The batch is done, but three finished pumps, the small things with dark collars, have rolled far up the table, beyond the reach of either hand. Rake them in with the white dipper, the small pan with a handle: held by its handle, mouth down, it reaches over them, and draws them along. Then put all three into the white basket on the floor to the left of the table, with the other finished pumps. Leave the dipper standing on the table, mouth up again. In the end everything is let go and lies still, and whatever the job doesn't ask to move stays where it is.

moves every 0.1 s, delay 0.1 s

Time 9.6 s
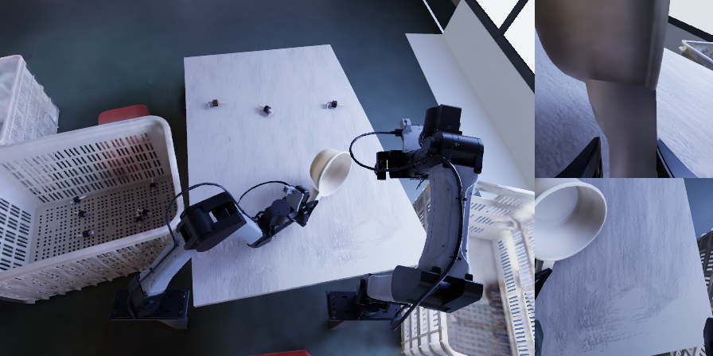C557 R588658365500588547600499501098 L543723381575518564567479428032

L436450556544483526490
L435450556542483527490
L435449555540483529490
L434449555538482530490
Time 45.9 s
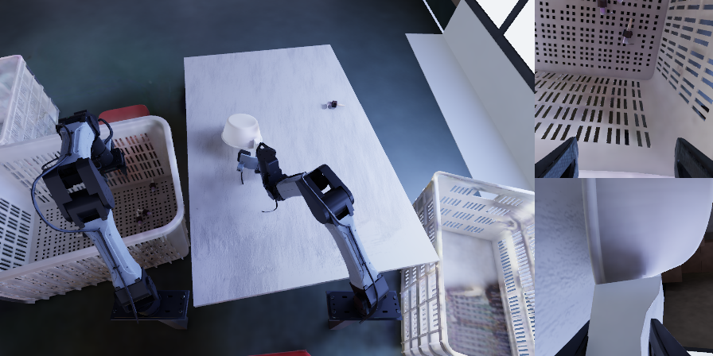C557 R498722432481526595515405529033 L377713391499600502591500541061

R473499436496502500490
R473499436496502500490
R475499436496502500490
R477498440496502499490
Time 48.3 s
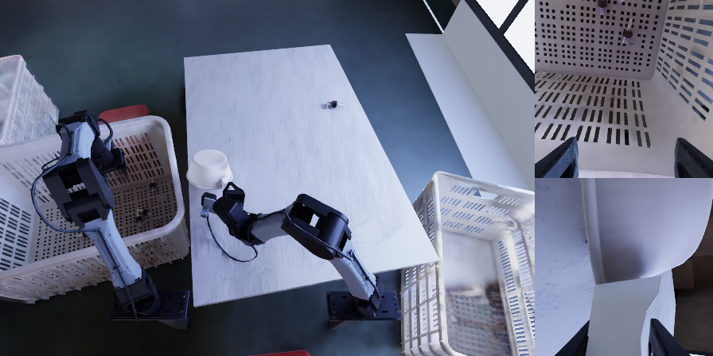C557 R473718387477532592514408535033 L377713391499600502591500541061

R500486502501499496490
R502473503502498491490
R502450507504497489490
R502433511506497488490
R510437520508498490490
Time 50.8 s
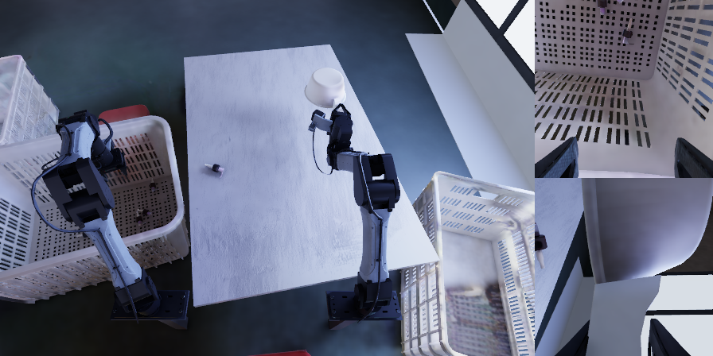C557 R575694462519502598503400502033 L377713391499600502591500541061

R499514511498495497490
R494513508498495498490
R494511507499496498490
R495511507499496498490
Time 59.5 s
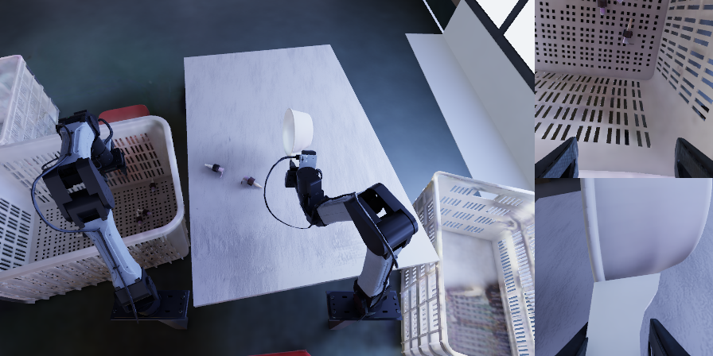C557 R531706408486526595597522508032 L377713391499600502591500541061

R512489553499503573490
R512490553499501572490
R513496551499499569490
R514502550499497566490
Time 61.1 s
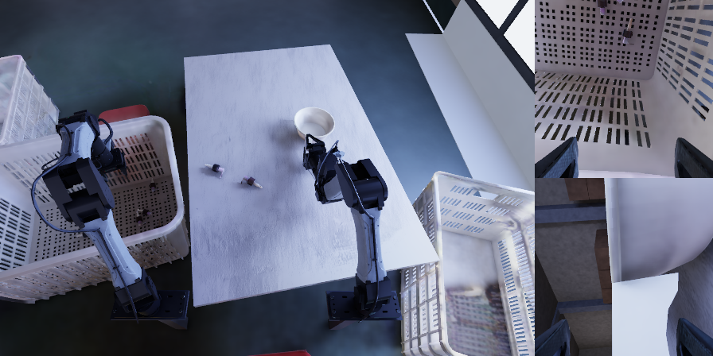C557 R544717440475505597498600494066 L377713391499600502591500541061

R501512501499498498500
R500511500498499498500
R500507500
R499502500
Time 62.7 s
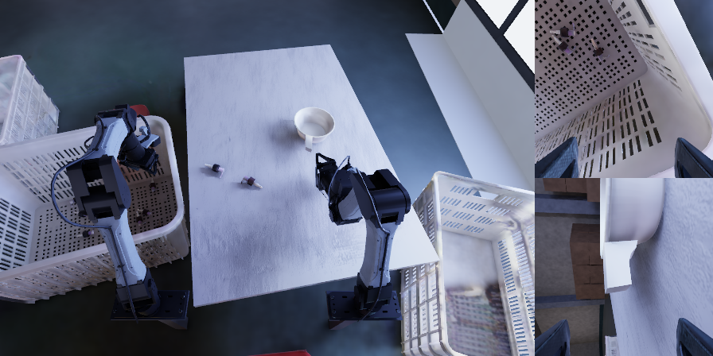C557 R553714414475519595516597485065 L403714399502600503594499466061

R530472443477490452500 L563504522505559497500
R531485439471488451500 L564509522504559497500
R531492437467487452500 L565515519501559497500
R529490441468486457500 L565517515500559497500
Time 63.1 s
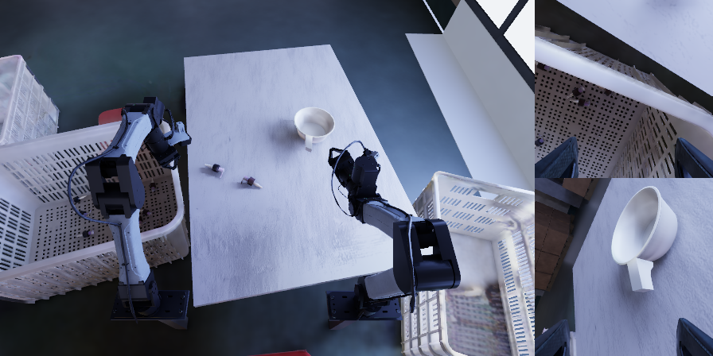C557 R563692402482535592557580481065 L423711407506599509559504420061

R527484444472486462500 L565516513500559497500
R520489455477489472500 L561515511500553497500
R513496466482492481500 L556515509499548497500
R507507475486495489500 L543515506498536498500
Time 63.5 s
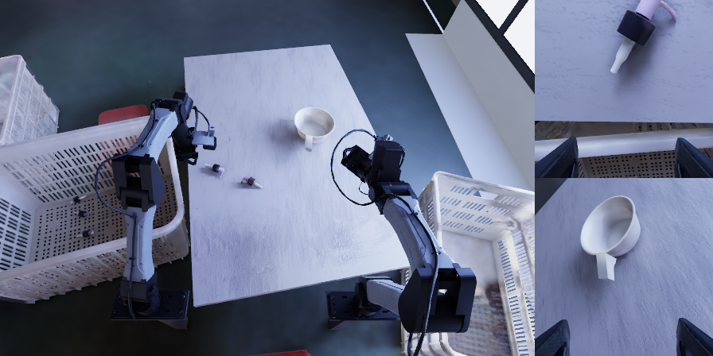C557 R571679392489554583582552477065 L442712415511599510508509401061

R504509482491497494500 L532516502497527498500
R502505487495499497500 L517515496495516498500
R501500491 L509515493494509498500
R501497493 L505515492494505498500
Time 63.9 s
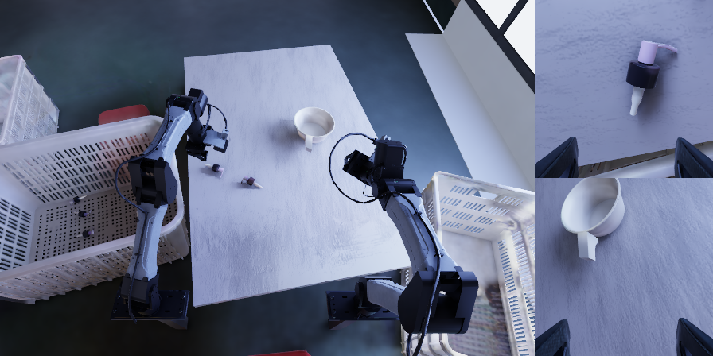C557 R572682388490563577587543476065 L451712418513599510483512402061

R501496495 L505515493495503498500
R502496496 L506515494495503498500
R501497498 L506514495495502498500
R501499499 L505511497497502498500
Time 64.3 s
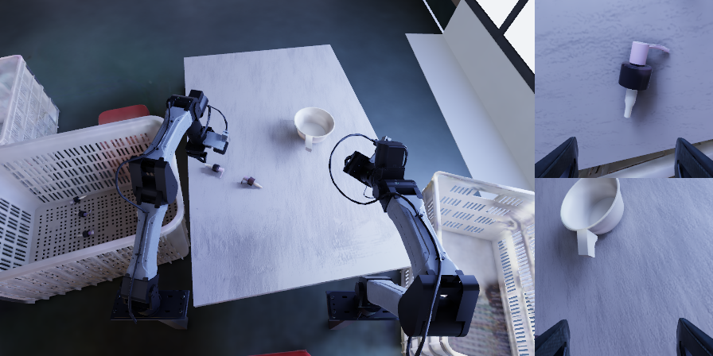C557 R572682386490563577587543476065 L451714417513599507480510402061

L504510498497501499500
L503506498
L502504499
hold
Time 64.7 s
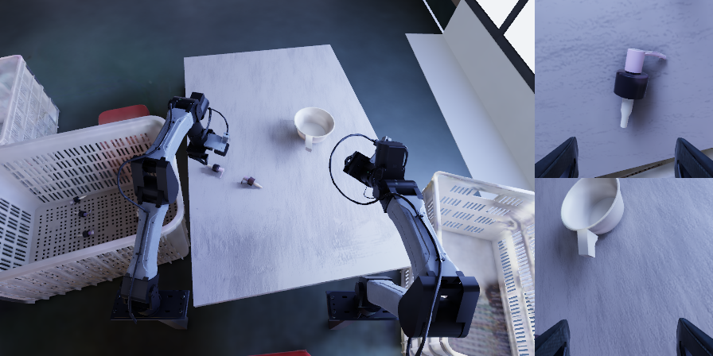C557 R572681386490563577587543476065 L452716417515599504480507402061

L501498500
L500498500
L500498500
hold
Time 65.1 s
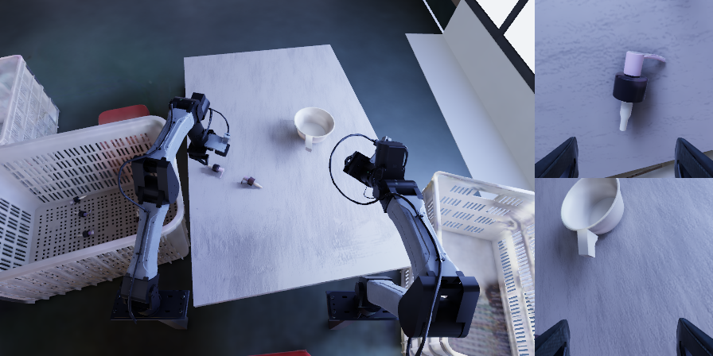C557 R572681386490563577587543476065 L452716416515599504479507402061

hold
L507512501502508500500
L515525502503516499500
L517537501503517499500
L516536504504513499500
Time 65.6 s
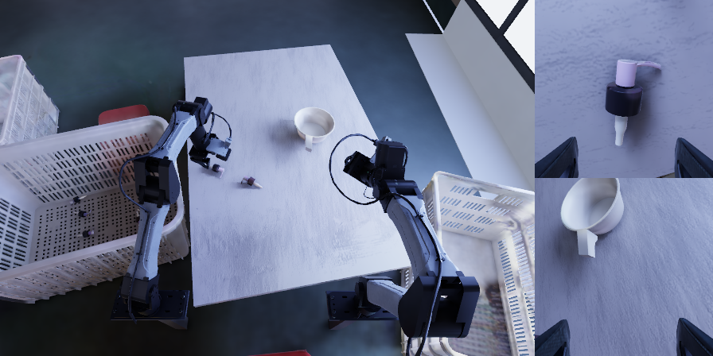C557 R572681386490563577587543476065 L454722415514599501472505404061

L510531505504508499500
L505526506504504499500
L502517506503502499494
L501509505503501499494
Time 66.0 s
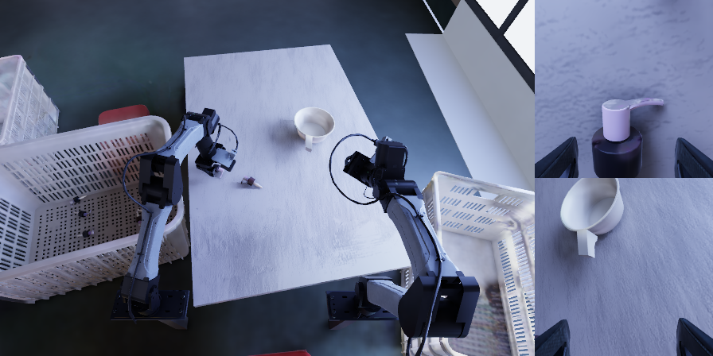C557 R572681386490563577587543476065 L457733414514599499464505407059

L501503505503500499495
L500503503
L500502501
hold
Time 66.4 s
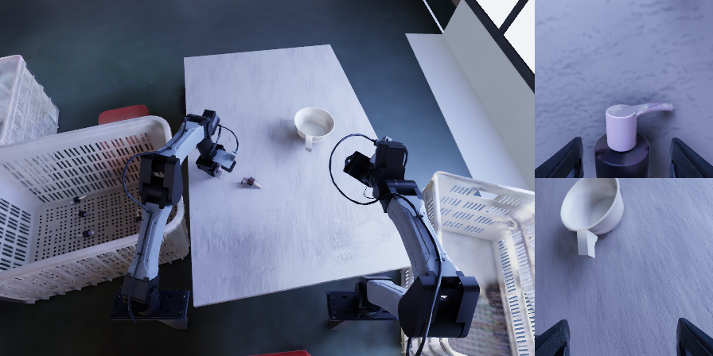C557 R572681386490563577587543476065 L458734415515599501464506407055

L500500501501500499494
L500497502501500499494
L500496502501500499489
L499496501501500500489
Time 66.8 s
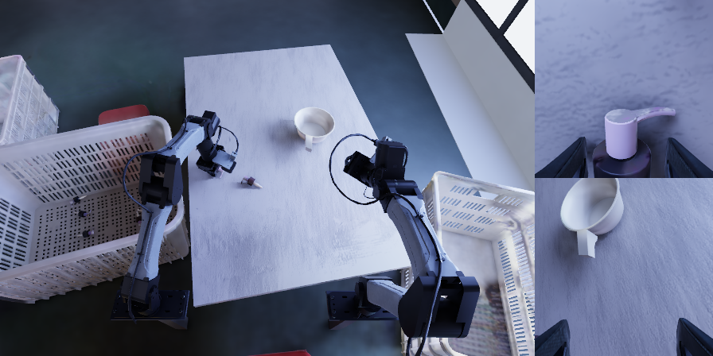C557 R572681386490563577587543476065 L458735415515599501464507407046

L499496501501500500489
L499497501501500500489
L499496500501500500489
L499496500500500500489
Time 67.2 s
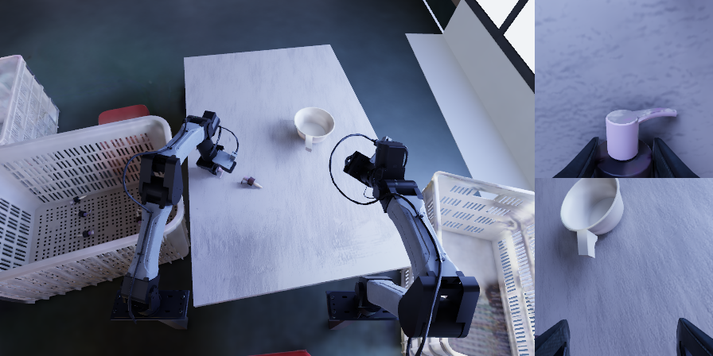C557 R572681386490563577587543476065 L458735415515599501464507407032

L499496500500500500489
L500496500500500500494
L500496500500500500494
L500496500500500500494
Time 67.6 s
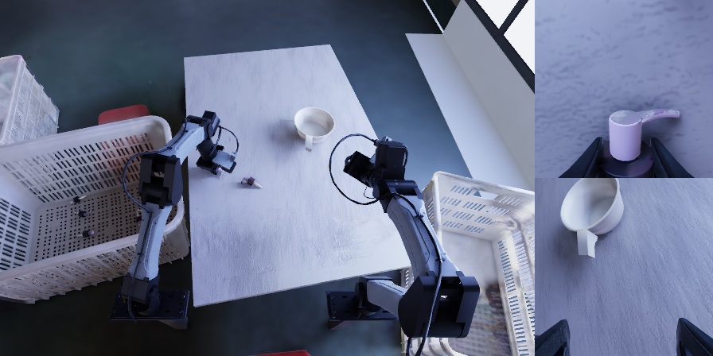C557 R572681386490563577587543476065 L458735415515599501463507407029

L500496501500500500504
L500497501
L500498501
hold
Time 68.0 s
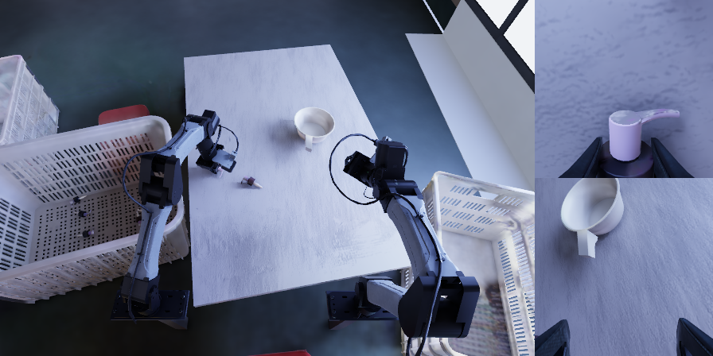C557 R572681386490563577587543476065 L458734415516599501463507407029

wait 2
L499487496499500501500
L498472493498499501500
L491456493499493501500
L484446495500487501500
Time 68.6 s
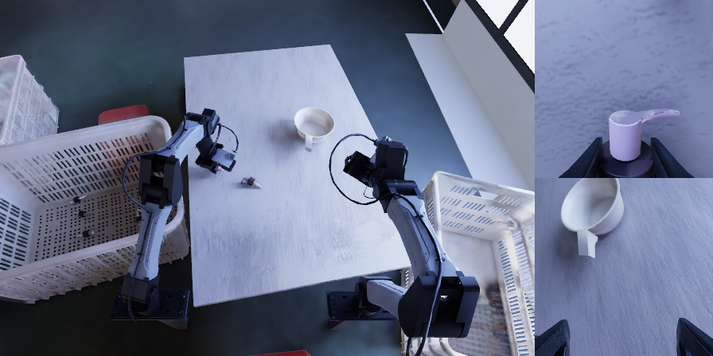C557 R572681386490563577587543476065 L458731414515599500464506407029

L466455490499472501500
L447468488497459501500
L430486481494449502500
L424498483494443503500
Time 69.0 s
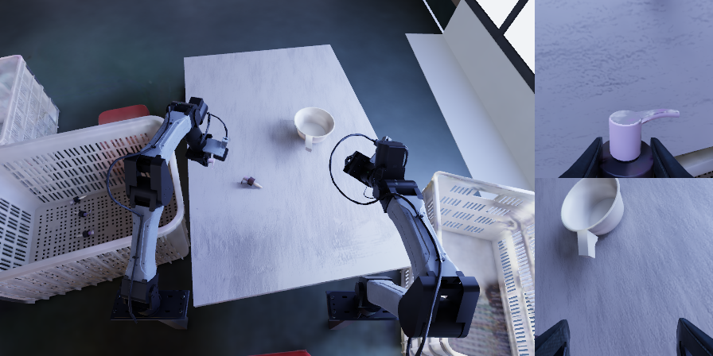C557 R572681386490563577587543476065 L449716410515599503487505401029

L425504484495441504500
L428504485496441504500
L430502486498440504500
L429500486498439504500
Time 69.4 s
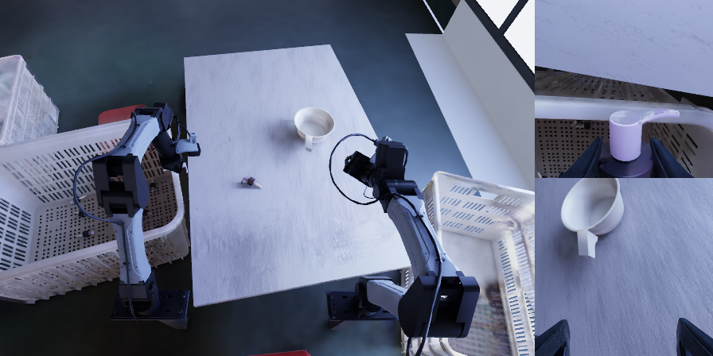C557 R572681386490563577587543476065 L425715402512599502543497410029

L429500485498439504500
L428501485498439504500
L428503483498439504500
L429504483497439504500
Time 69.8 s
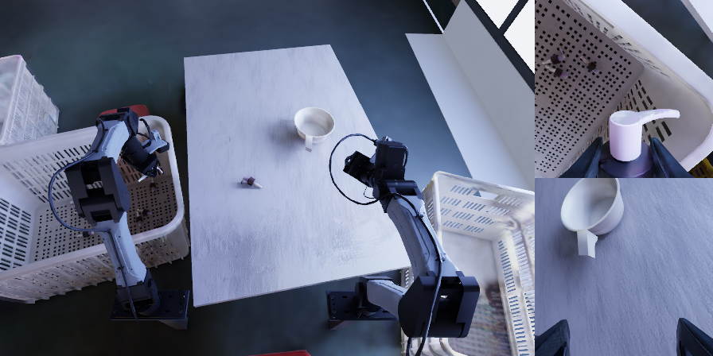C557 R572681386490563577587543476065 L400714394508600504590495456029

L428509484498439504500
L428514484499440505500
L430530486499443505500
L432545487499446505500
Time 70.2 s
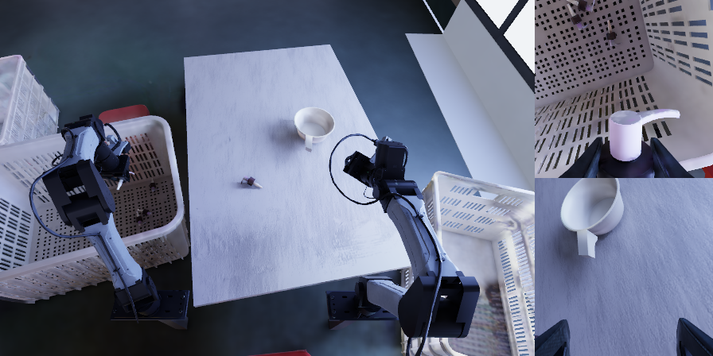C557 R572681386490563577587543476065 L378715388503600506599496514029

L444567492499456504500
L454586495499465503500
L471599498498478503500
L480601502500487504500
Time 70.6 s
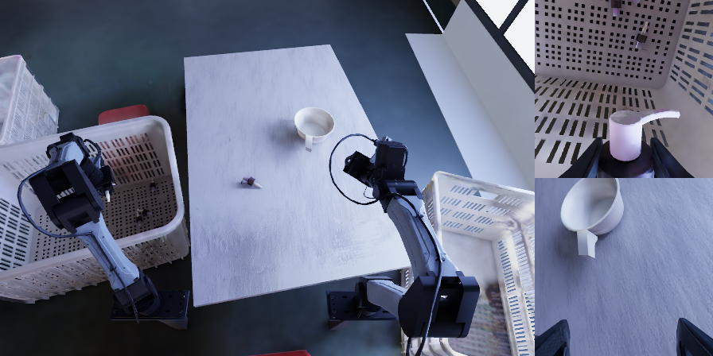C557 R572681386490563577587543476065 L366731384501600504588497548029

L486599505501493505500
L488598506502496505500
L489598505502497505500
L490599503501497505500
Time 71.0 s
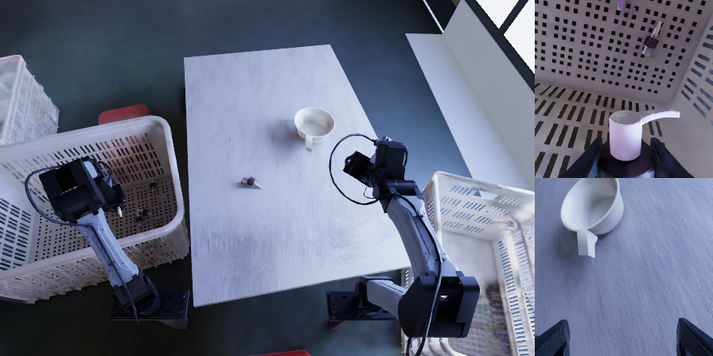C557 R572681386490563577587543476065 L364763384501600503585497553029

L492599500500497504500
L492598499500497504500
L491596501501497505500
L492594500501498505500
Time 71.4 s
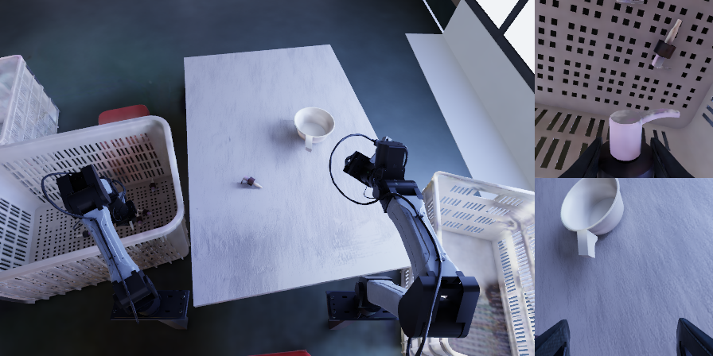C557 R572681386490563577587543476065 L365789383503600501585497553029

L493591498501498505500
L495589495500498504500
L497575492499498503500
L498563491498498503500
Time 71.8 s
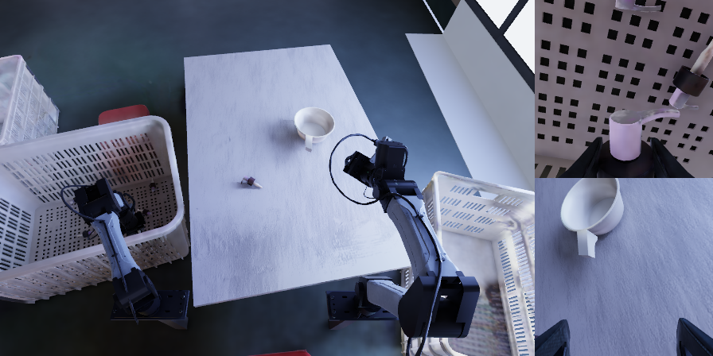C557 R572681386490563577587543476065 L364816384501600503585497553029

L499549490498498503500
L498541490498498503500
L501531486497498502523
L503523483496498501523
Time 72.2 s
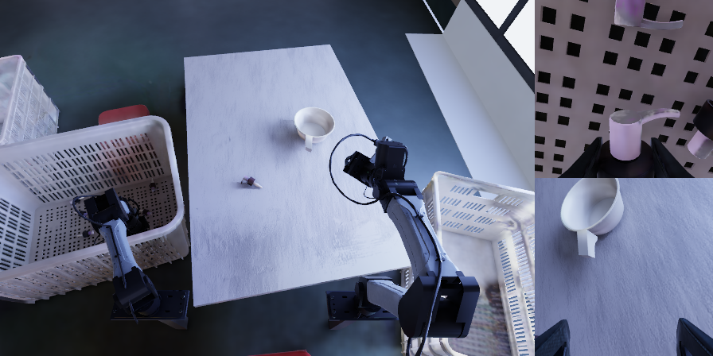C557 R572681386490563577587543476065 L363828386500600506585497553033

L504518481495498501515
L503517482495498501500
L503517482496498501500
L504517482496498501500
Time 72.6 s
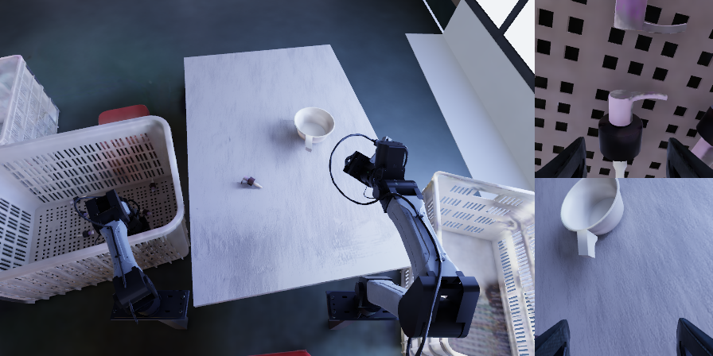C557 R572681386490563577587543476065 L363829386500600506585497553051

L504516482496498501500
L503511486497498501500
L500505493
L498501499
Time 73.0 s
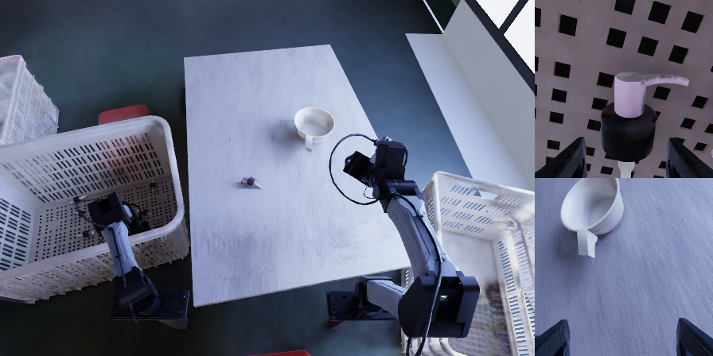C557 R572681386490563577587543476065 L364833382500600502584500554051

L497499503
L498499502
L500499502
hold
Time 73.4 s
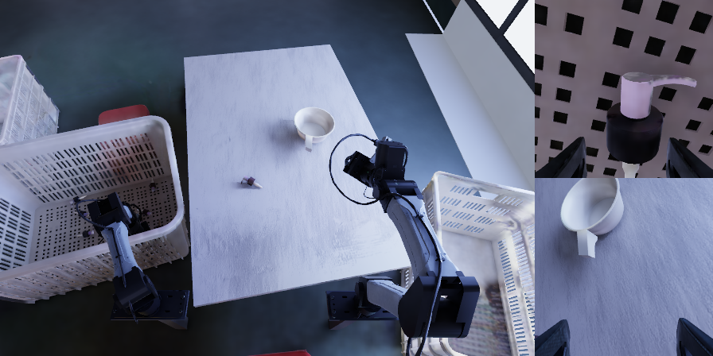C557 R572681386490563577587543476065 L364833382498600502584500555051

hold
L500485501
L500471501
L499451502500500500510
L490431516503500502510
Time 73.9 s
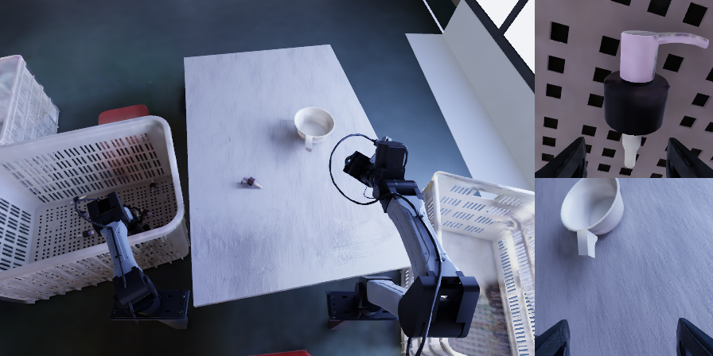C557 R572681386490563577587543476065 L367832376502600497584500555053

L484412526506500503506
L484403526506500503500
L490401517503500502500
L496404508
